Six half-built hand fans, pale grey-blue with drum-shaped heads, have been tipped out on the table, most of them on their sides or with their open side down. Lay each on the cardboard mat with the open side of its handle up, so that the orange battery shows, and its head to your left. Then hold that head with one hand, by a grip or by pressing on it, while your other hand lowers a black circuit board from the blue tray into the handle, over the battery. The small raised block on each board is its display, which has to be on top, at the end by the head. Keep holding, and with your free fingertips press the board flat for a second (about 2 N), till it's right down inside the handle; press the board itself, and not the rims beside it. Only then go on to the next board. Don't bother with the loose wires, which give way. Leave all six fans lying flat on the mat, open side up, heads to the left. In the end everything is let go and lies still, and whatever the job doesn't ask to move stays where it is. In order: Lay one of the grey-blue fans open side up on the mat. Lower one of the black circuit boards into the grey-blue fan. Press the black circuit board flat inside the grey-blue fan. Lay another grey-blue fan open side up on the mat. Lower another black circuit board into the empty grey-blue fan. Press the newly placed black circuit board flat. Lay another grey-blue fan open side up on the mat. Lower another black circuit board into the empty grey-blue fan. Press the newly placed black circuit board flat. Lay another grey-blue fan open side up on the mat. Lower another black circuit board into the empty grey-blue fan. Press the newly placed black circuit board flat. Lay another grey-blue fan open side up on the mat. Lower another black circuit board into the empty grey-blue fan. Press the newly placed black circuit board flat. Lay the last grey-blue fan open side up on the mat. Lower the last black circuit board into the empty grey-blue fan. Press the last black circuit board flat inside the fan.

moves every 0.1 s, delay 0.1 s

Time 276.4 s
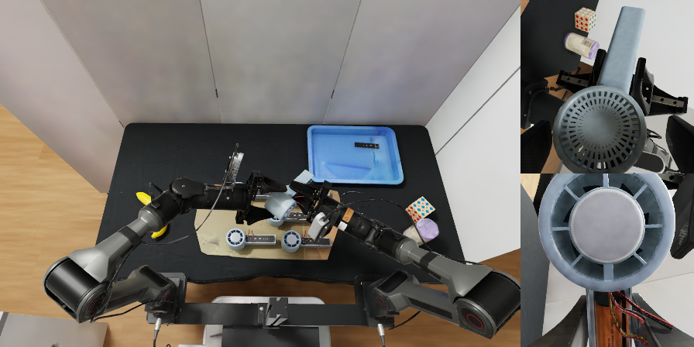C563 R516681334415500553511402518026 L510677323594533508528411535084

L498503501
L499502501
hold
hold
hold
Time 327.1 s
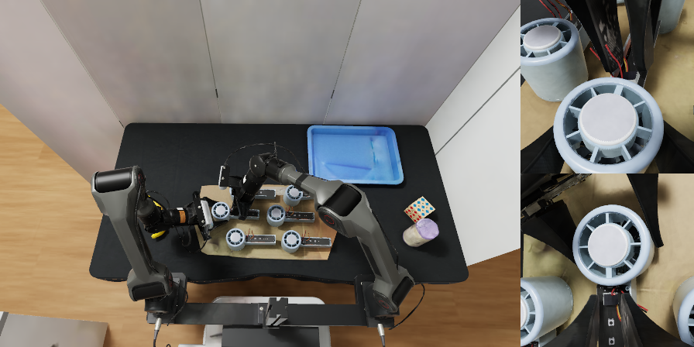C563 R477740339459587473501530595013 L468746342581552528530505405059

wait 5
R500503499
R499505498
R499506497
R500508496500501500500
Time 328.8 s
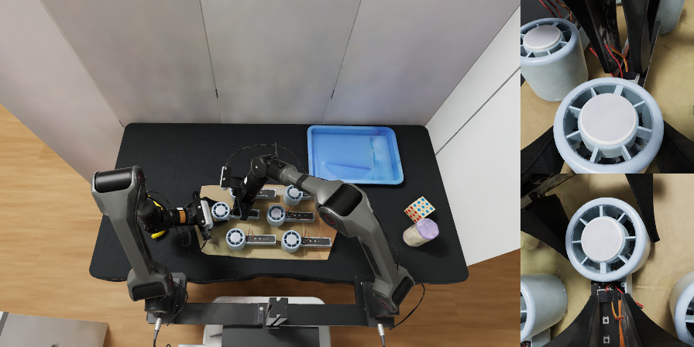C563 R477742340459588475502529596013 L468746342581552528530505405059

R499503498
R499503498
R499503498500500499493
R499503498500500499493
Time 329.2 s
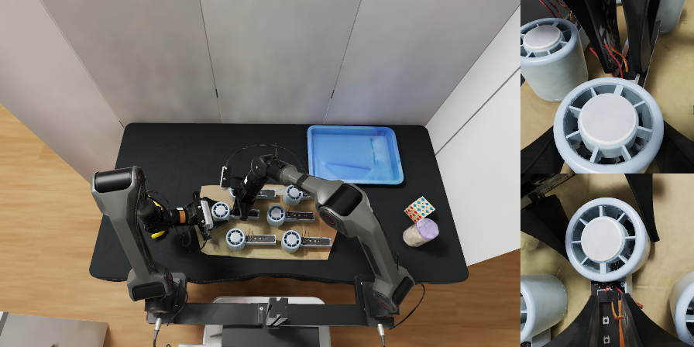C563 R477742340459587474502529596011 L468746342581552528530505405059

R499503499
R500503501
R500503501
R500503501
R500503501
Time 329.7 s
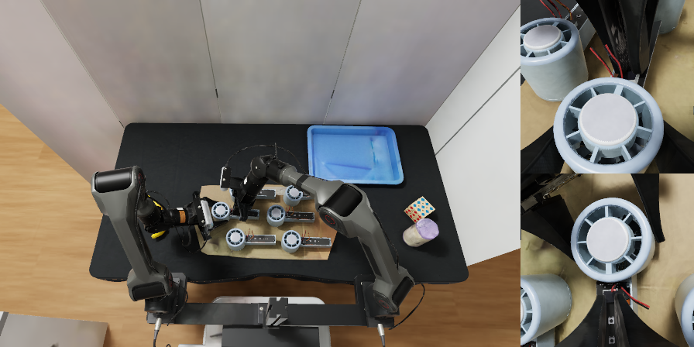C563 R477741339459587474502530596003 L468747342581552528530505405059

R500502501
R500500501
R500498501
R500496501502500500500
R501493501504500500500
R501493502508500500500
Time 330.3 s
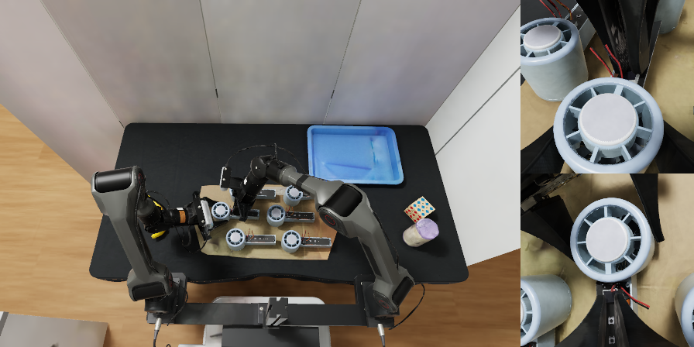C563 R477741339459588474503529596003 L468747342581552528530505405059

R501493502512500500500
R502494503516501500500
R502494504517501499500
R502493504517501499500
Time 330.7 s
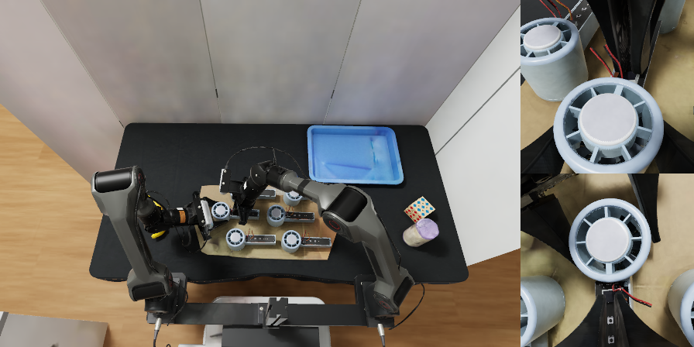C563 R477741339459590486504517599003 L468747342581552528530505405059

R502494504516501500500
R502494504512501500500
R502494505508500500500
R502494504505500500500
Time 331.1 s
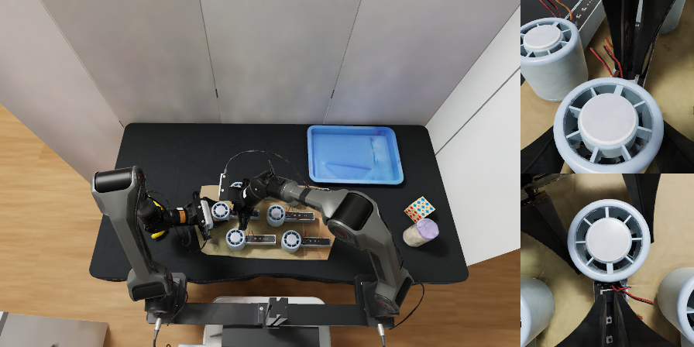C563 R477741339460592501504501600003 L468747342581552528530505405059

R502494504
R502494503
R503494503
R502494503
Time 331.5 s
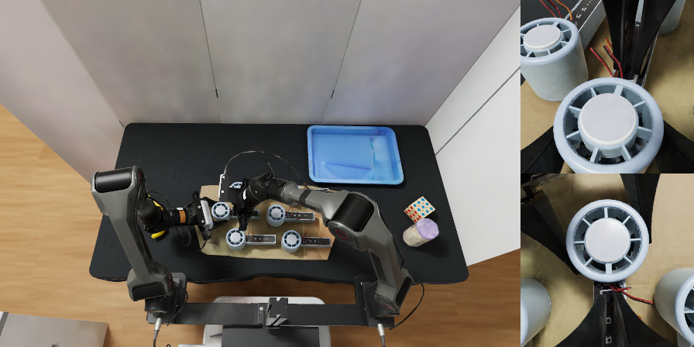C563 R477741340460592503504498600003 L468747342581552528530505405059

R502495502
R502495502
R501495502
R501496501
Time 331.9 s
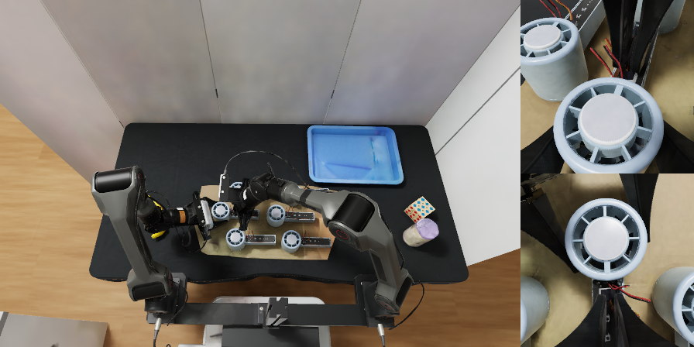C563 R478741340460592504504497600003 L468747342581552528530505405059

R501497500
hold
hold
hold
